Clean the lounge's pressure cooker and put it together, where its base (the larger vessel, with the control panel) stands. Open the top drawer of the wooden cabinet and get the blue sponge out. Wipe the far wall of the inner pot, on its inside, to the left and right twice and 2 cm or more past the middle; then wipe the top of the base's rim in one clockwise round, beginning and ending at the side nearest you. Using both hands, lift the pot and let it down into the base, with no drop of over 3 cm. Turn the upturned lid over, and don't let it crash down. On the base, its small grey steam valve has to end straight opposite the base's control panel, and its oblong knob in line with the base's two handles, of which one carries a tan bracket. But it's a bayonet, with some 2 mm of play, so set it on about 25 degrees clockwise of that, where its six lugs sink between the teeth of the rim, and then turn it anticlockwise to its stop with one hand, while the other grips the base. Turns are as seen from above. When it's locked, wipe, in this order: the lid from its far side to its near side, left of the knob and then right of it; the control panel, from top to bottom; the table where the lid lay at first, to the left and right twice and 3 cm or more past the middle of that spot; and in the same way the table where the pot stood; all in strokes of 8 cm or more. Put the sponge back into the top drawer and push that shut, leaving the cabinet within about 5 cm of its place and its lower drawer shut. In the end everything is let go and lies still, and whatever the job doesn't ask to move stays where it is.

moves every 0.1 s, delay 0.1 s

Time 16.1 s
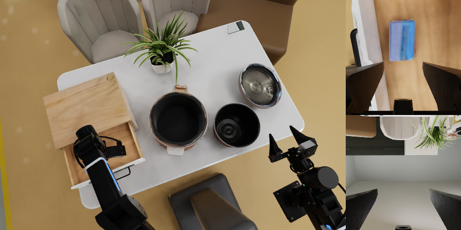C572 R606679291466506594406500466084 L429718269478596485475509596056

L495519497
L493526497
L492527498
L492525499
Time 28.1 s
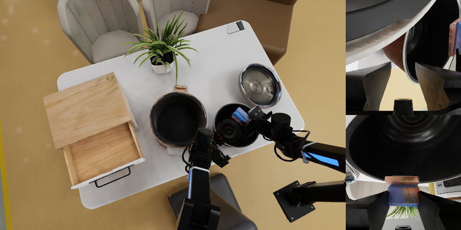C572 R587719314452565559422499437035 L557723290556575535561434545035

L501500498
L501500498
hold
hold
hold
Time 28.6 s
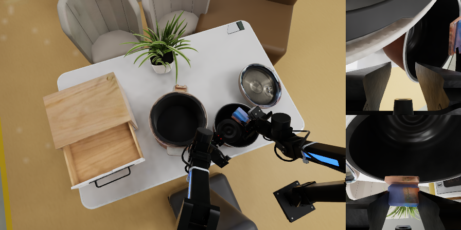C572 R587719314452565559422499437035 L557723290557575534560434545035

hold
L506508503
L512517507
L516520510
L517519512
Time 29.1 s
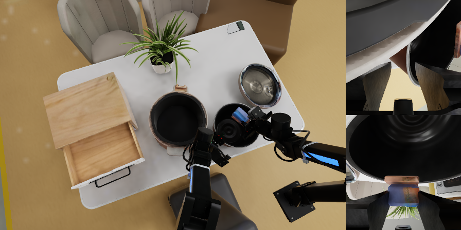C572 R587719314452565559422499437035 L560728291557575532561434545035

R498514502500507500490 L511510509502499500465
R496528504500515500490 L503502506502498500465
R495541506500523500490 L499499504501498501480
R495543510502528501490 L498502501500498501488
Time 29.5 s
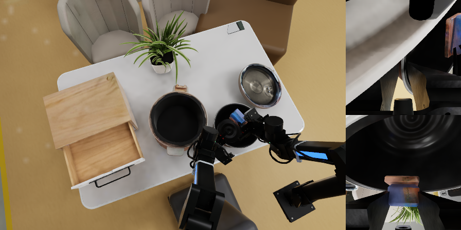C572 R585727314460567562416500445035 L564731293558574533560433544012

R506526511502534502490 L498502501500499501488
R516507514503539503490 L499502500500499501489
R521499514503540502490 L499502500
R524502508501538501490
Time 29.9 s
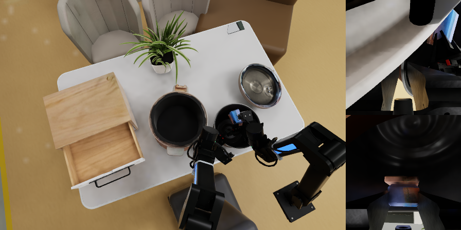C572 R587736318488565575401501483035 L564731293558574534560433544012

R509504509499506500490
R494504513499476499490
R474502511500455500490
R461498507502448500490 L499501499
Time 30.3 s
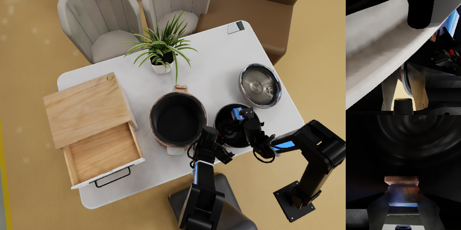C572 R588737321487567573402500482035 L564731294557574535559433545012

R455495496504447501490 L500501497
R456496486503449501490 L501501497
R465497477502453501490 L501501498
R473498471501456502490
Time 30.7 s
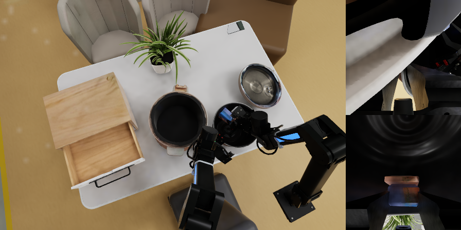C572 R575737320446567551430499428035 L563732294557574535559433545012

R483498473501467502490
R491498478501476502490
R496498486500486502490
R499498493500493502490
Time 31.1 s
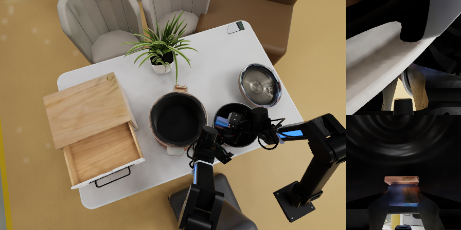C572 R569737312431566529461499408035 L563732294557574535560433545011

R503499511500513502490
R506499526500530502490
R518499532500542501490
R528499531500547502490
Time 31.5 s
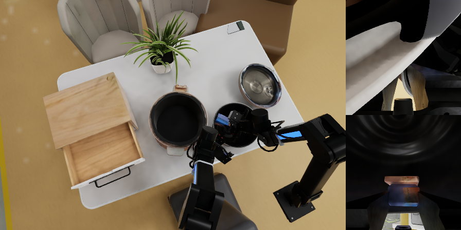C572 R571737316438566542444500417035 L563732294557574535560433545011

R538498525501552502490
R542497517501553502490
R543498507501554501490
R541496499502554501490
